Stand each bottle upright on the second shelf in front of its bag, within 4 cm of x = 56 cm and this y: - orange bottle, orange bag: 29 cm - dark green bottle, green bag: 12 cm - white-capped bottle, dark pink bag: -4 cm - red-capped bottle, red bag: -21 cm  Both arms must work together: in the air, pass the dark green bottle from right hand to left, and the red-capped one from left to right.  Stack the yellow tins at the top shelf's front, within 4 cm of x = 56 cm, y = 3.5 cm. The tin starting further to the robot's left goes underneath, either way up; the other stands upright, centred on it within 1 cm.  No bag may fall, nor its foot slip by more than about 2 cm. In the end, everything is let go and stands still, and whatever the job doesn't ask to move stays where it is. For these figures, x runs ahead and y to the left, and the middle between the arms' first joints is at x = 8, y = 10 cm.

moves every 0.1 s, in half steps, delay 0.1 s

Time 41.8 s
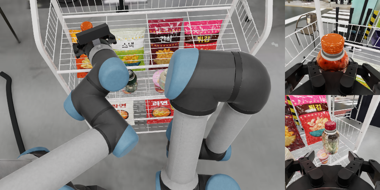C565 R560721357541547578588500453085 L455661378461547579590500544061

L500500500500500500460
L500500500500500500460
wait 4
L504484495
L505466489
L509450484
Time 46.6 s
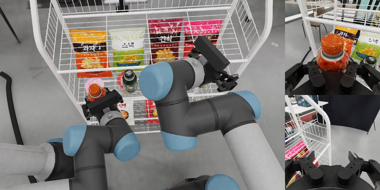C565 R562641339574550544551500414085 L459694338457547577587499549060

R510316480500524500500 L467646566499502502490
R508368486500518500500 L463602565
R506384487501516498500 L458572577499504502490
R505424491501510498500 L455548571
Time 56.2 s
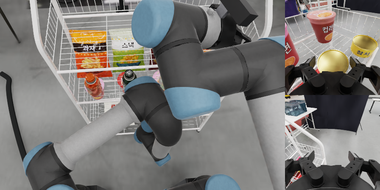C565 R564607336580550532537500407085 L552800377559553561572500431085

L500514500500500500460
L498512499500500500460
L497510497
L495508496499500502460
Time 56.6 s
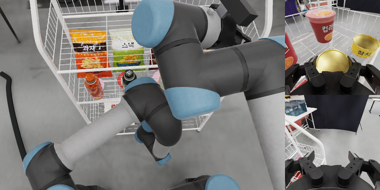C565 R564607336580550532537500407085 L552801378559553561572500431072

L495508496499500502460
L495508496499500502460
L495508496
L495508496
L495508496
L495508496
L490490491
L487474486
L484458483
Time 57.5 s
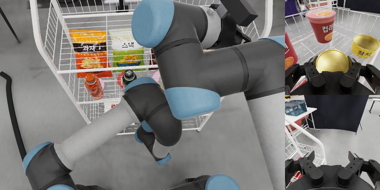C565 R564607336580550532537500407085 L552801378559552562572500431072

L484444483
L489450487
L494462490
L497474495
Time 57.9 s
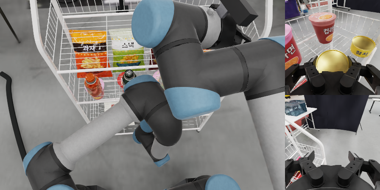C565 R564607336580550532537500407085 L550797376558554561572501431072

L501482496
L502486499
L504488499
L504490499
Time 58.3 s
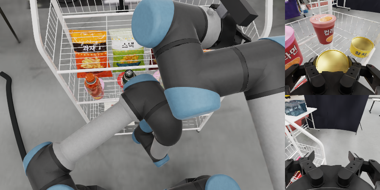C565 R564607336580550532537500407085 L549795375558554561572501431072

L504490499
L504492501
L504492501
L504494501
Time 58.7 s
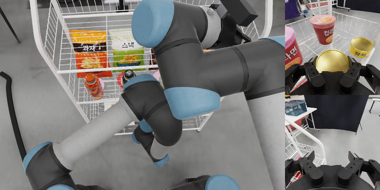C565 R564607336580550532537500407085 L549794375558553561572501431072

L504494501
L502494501
L502494501
L502494501
L502494501
L504494501
L502494501
L502496501
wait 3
L489496480500502500490
L478492461500504500490
L456488421500508500490
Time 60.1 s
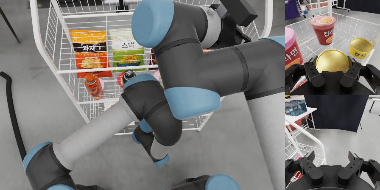C565 R564607336580550532537500407085 L549794375558553561572501431072

L436484389500512500490
L417478359500514500490
L403476336500516500490
L398462337500516500490
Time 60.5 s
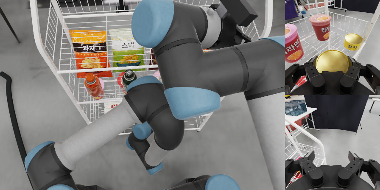C565 R564607336580550532537500407085 L543792363561553559569500428072

L397450342500516500490
L405416372499512502490
L414386399499510502490
L425350433499506502490
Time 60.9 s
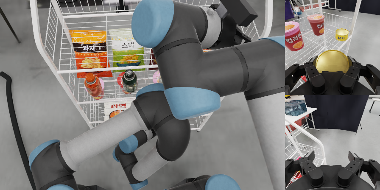C565 R564607336580550532537500407085 L531785345565553555565500424072

L434322461
L440304477
L444294486500502500490
L444290493
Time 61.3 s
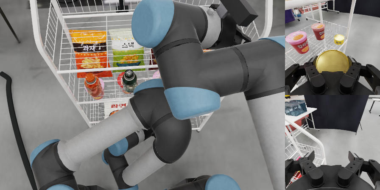C565 R564607336580550532537500407085 L523765339566553554563500422072

L443288495
L441288494500502500490
L441288494
L441288494499504502490
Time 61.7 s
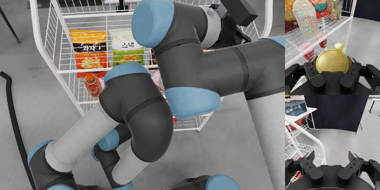C565 R564607336580550532537500407085 L517739338566553553563500422072

L441288494
L441288494
L440288492
L440288492
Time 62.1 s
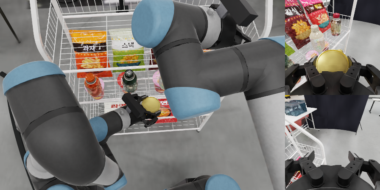C565 R564607336580550532537500407085 L511713338567553552562500421072

L440286492
L442286492
L441286494500502500490
L449300503
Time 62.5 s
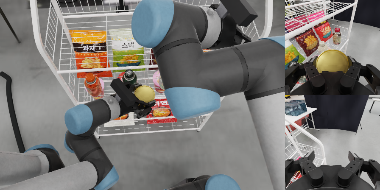C565 R564607336580550532537500407085 L505687337567553552561500421072

L456312510
L475346539500498500490
L492374564500496500490
L519418605500490500490
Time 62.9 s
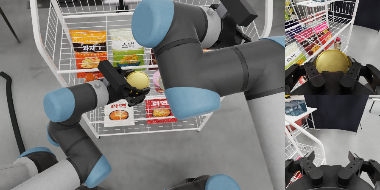C565 R564607336580550532537500407085 L500665339567553552561500421072

L540454640500488500490
L555482661499486502490
L562500671499484502490
L560522658499486502490
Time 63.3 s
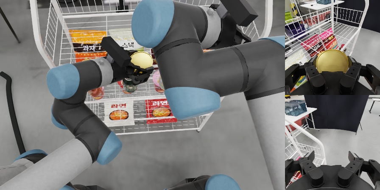C565 R564607336580550532537500407085 L503657353565553555565500424072

L553538639500488500490
L539552604500490500490
L526560572500494500490
L515556544
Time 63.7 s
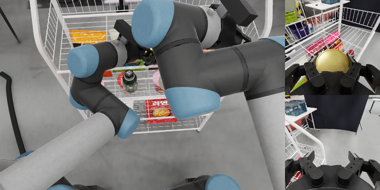C565 R564607336580550532537500407085 L509659369562553558568500427072

L508550525
L504536514
L502524507
L501516504
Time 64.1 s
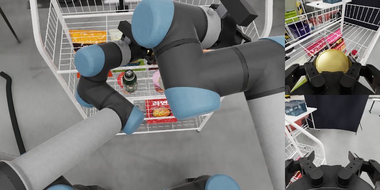C565 R564607336580550532537500407085 L511665374561553559569500428072

L501512502
L499510502
L499508502
L499508502
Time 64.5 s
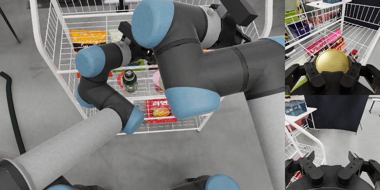C565 R564607336580550532537500407085 L511666374561553559569500428072

L499508502
L499508502
L499508502
L499506502
L499504502
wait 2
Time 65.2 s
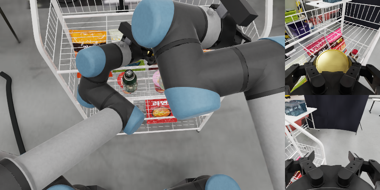C565 R564607336580550532537500407085 L511667374561553559569500428072

hold
hold
L500500500500500500514
L500500500500500500513
L500500500500500500513
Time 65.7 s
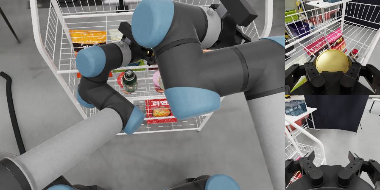C565 R564607336580550532537500407085 L511667374561553559569500428072

L500500500500500500513
L500500500500500500512
hold
hold
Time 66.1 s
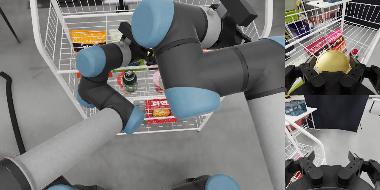C565 R564607336580550532537500407085 L511667374561553559569500428085

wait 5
L487486486
L472474474
L450458442
L432446415500502500500
L431454377500508500500
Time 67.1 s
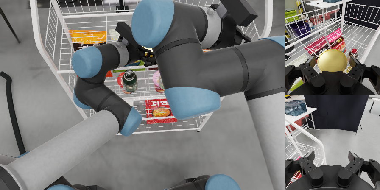C565 R564607336580550532537500407085 L508665371561553559569500428085

L433466346500514500500
L449494334500518500500
L462516330500520500500
L487552353500518500500
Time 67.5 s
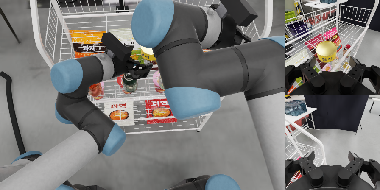C565 R564607336580550532537500407085 L500660355563553556566500425085

L505580377500518500500
L531618417500514500500
L552648448500512500500
L568670473500510500500
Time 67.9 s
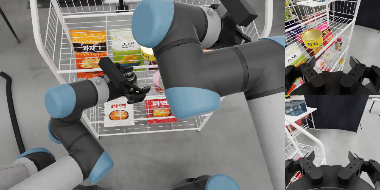C565 R564607336580550532537500407085 L501669340567553551560500420085

L578684489500508500500
L584692496500508500500
L585696499500508500500
L585698501500508500500
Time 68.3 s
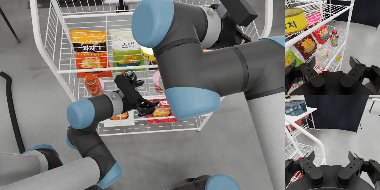C565 R564607336580550532537500407085 L510690338569553549557500418085

L585698501500508500500
L585700501500508500500
L586700503500508500500
L586700503501506498500
